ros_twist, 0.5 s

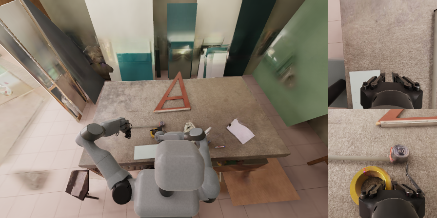R 607 70 34, 58 9 -81, 12 -99 -2, 17. L 491 352 136, 0 0 -100, 100 2 0, 20. Camera -91 5 1337, 62 0 -79, -1 -100 -1

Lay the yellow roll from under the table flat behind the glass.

right_twist: {linear: {x: 0.000, y: 0.001, z: -0.001}, angular: {x: 0.00, y: 0.00, z: 0.00}}
right_gripper: {position: 0.002}
left_twist: {linear: {x: 0.000, y: 0.000, z: 0.000}, angular: {x: 0.00, y: 0.00, z: 0.00}}
left_gripper: {position: 0.021}
